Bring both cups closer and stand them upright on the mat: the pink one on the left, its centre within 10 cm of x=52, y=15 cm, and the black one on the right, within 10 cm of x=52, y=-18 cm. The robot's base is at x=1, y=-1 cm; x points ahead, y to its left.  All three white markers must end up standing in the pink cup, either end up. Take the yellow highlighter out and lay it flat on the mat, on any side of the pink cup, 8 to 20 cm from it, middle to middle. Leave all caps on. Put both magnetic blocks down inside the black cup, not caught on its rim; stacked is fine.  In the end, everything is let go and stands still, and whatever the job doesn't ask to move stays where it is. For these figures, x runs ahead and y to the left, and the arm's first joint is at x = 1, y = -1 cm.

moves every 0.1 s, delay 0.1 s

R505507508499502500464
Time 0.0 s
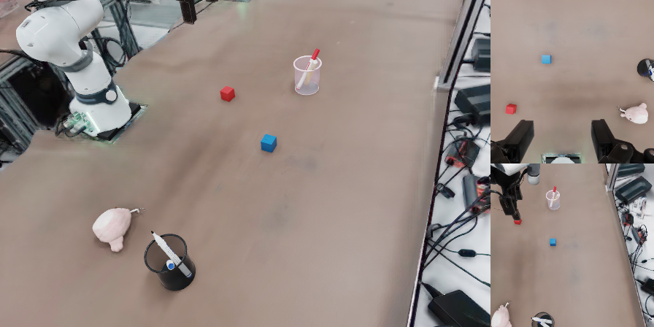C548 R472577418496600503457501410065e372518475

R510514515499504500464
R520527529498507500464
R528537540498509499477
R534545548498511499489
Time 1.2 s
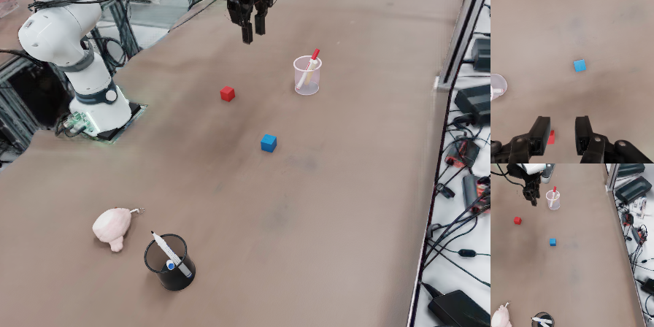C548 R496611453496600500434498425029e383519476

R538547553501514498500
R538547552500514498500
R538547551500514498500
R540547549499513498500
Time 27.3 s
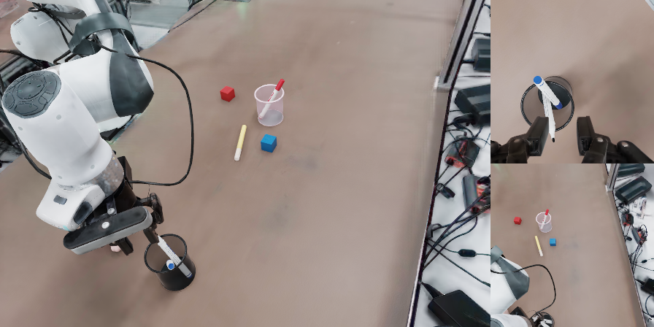C548 R433649337502600501407503463033e394533441

R496496498
R495496498
R495497498
R495497498
R495497498
R495497498
R495497498
R496497499
R497497500
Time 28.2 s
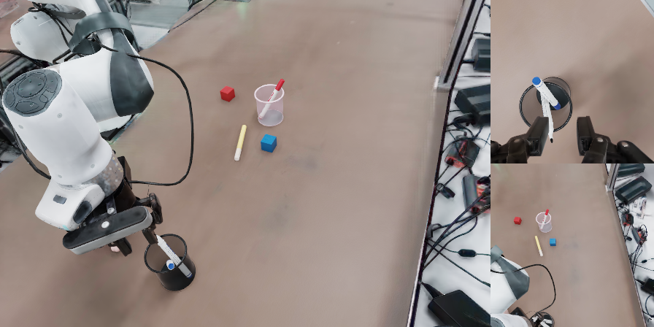C548 R433648337501600500408501461033e394533441

R498498501
R498499501
R499499502
R499499501
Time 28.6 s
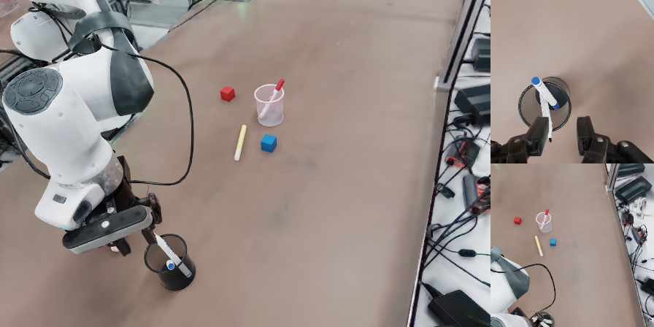C548 R433648337500600500408501461033e394533440

hold
R499511500
R500523498
R500536497
R502545495
R503545495
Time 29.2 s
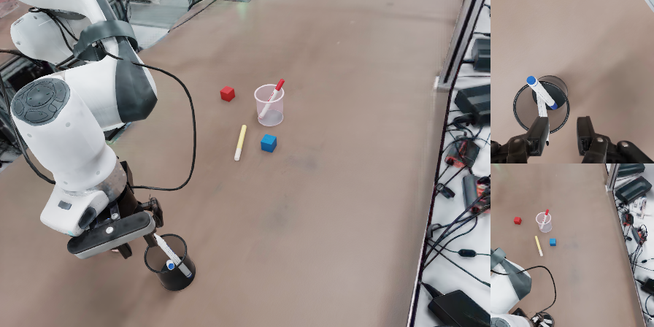C548 R432653337498600501408499461033e396535439

R505542496
R506533498499501496500
R506524499499501495500
R505514499499501495500
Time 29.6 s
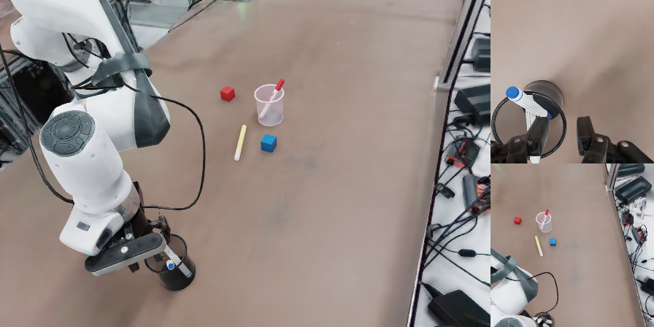C548 R432665336496600501408496461033e400539435

R505507501500501495500
R505503501500501495468
R505502502500501495468
R505502502500501495469
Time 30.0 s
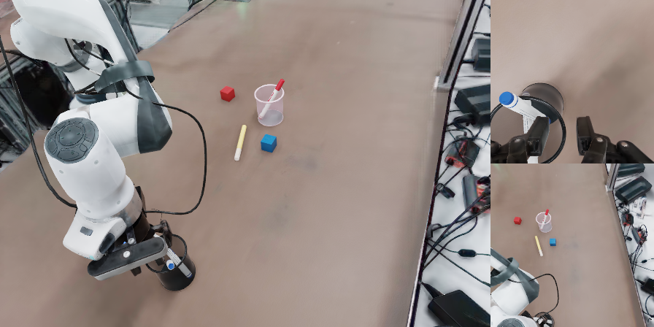C548 R432667335496600501408497461026e400540434

R505502502500501495481
R505502502500501496493
R505502502500501496500
R505502502500500496500
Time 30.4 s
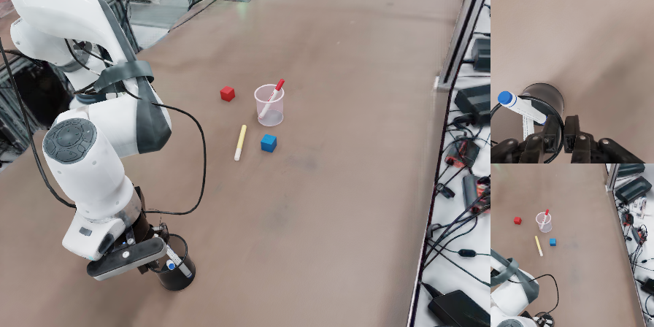C548 R432667335497600501408497461005e400540434

R505502502500500496500
R505502502500500496496
R505502502499501497496
R505502502499501497496
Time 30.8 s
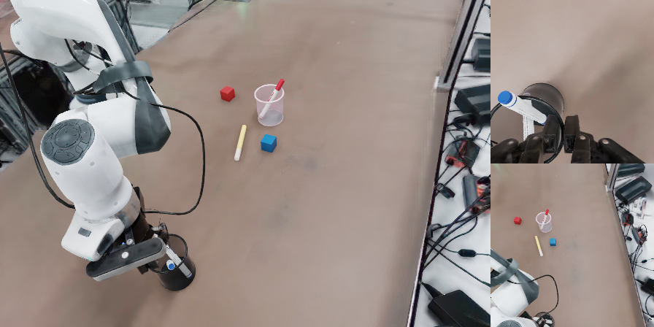C548 R432667335497600501408498461004e400540434

R505502502499501497497
R503491503499501497497
R502481503499501497497
R505476514499502497497
R508472526500504497497
R514478546500507498497
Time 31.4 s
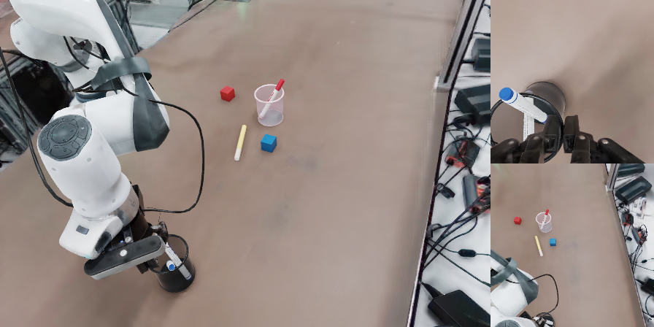C548 R432664335498600500408499461004e399539435

R519484563501510499497
R521489573500511500497
R520492575499511500497
R517493574499511500497
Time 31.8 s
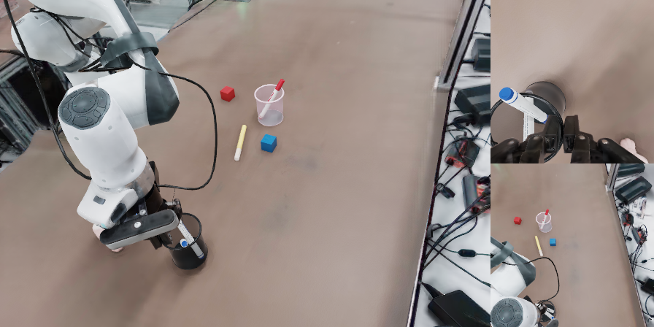C548 R440662348500600502405500469003e398534442

R515493572499511499497
R514492570498511499497
R514492568498511499497
R512495560498510499497
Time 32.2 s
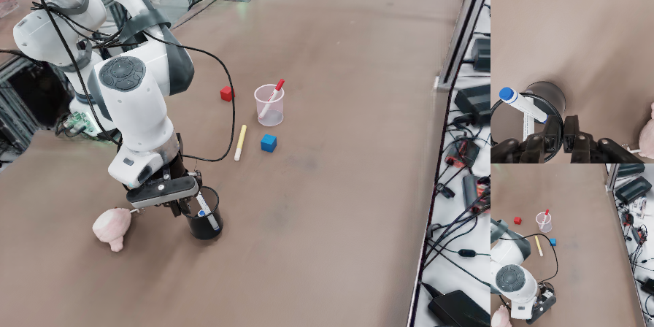C548 R448662367499600502402499478003e396528451

R510498552498509499497
R504505534498506499497
R499511520498504499497
R496512510498503499497
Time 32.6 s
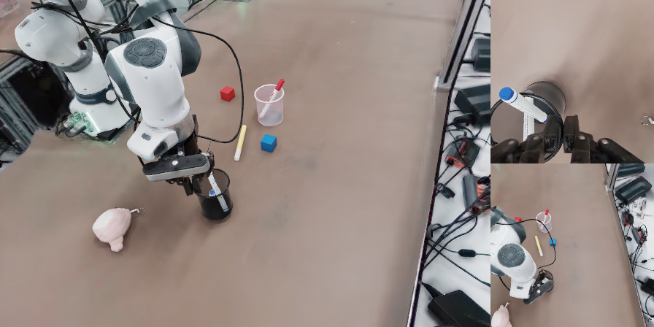C548 R452664381499600502401499485003e393526456

R496511506498503499497
R498507504499503499497
R499504503
R501502502
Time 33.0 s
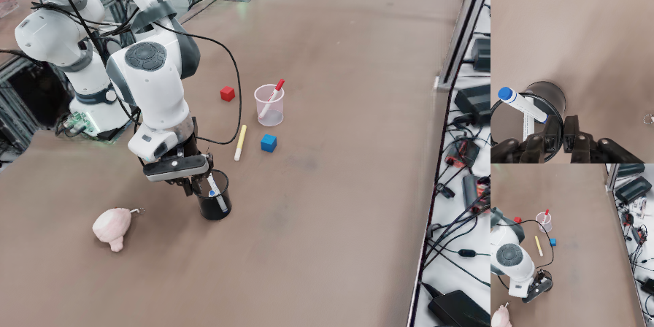C548 R451666382499600501401499485003e394526456

R501502502
R501502502
R501502502
R501502502
R501502502
R501502502
R501502502
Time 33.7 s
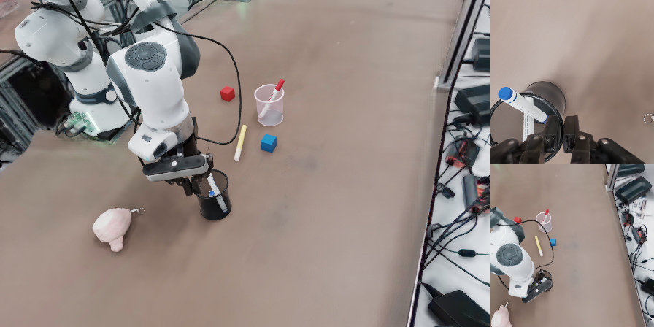C548 R451666382499600501401499486003e394526456

R501502502499502499522
R501502502499501499522
R501502502499501499522
R500502502500501499512
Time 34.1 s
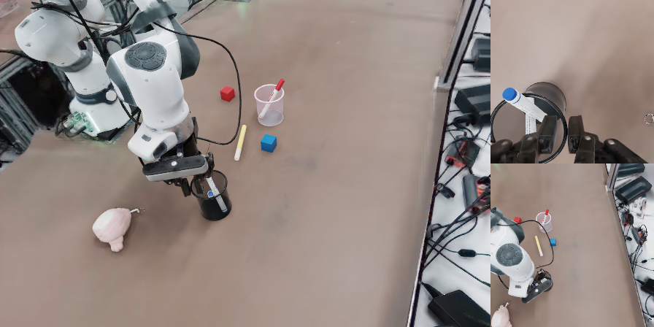C548 R451667382500600501401500486018e394526456

R500501502
R500501502
R500501502
R500501502
R500501502
R500501502
R500501502
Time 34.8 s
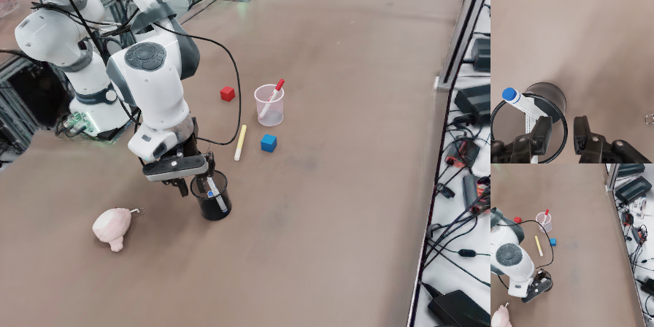C548 R451667382500600500401500486025e394526456

hold
R500490501
R500479501
R505465499504498501500
